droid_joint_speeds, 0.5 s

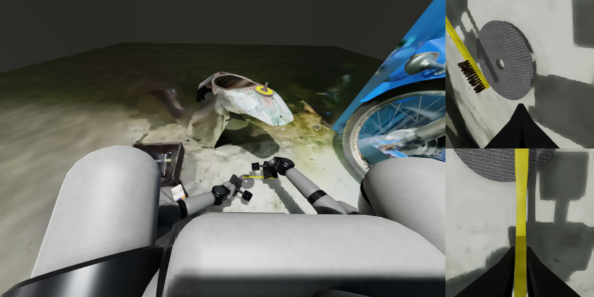R joints 0 31 -20 -100 -56 24 -77, 473 -207 57, 2 8 -100, 100 -9 1, 11. L joints -7 29 -61 -92 -68 17 -24, 428 -35 46, 50 -41 -76, -60 48 -64, 0. Torso joints 16. Base. Camera 69 60 739, 68 0 -73, 1 -100 1

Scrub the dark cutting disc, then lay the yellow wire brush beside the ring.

[-0.01, 0.01, -0.02, 0.00, 0.02, 0.02, 0.00, 1.00, -0.02, 0.00, 0.00, -0.02, 0.01, 0.01, 0.00, 1.00, 0.000, 0.000, 0.000, 0.000]
